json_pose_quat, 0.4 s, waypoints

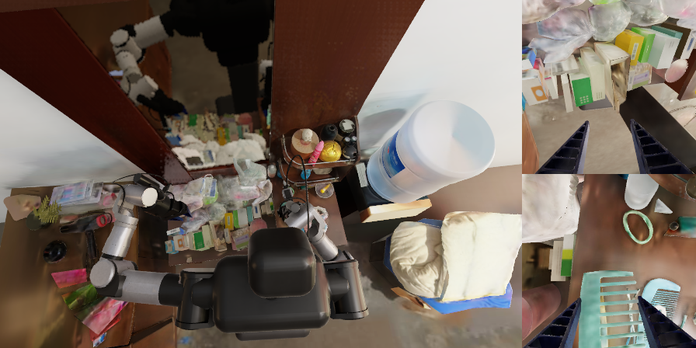R 313 -120 76, 38 10 -92, 22 -97 -1, 60. L 273 340 196, -11 -35 -93, 20 -92 33, 46. Camera 73 16 1331, 32 -1 -95, -6 -100 -1
{"right": {"position": [0.313, -0.120, 0.076], "rotation": [0.027, -0.973, -0.110, -0.200], "gripper": 0.060}, "left": {"position": [0.273, 0.340, 0.196], "rotation": [0.174, 0.978, 0.088, -0.073], "gripper": 0.046}}

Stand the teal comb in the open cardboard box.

{"right": {"position": [0.298, -0.095, 0.091], "rotation": [0.007, -0.999, 0.041, -0.026], "gripper": 0.040}, "left": {"position": [0.271, 0.284, 0.226], "rotation": [0.219, 0.968, 0.098, -0.072], "gripper": 0.045}}
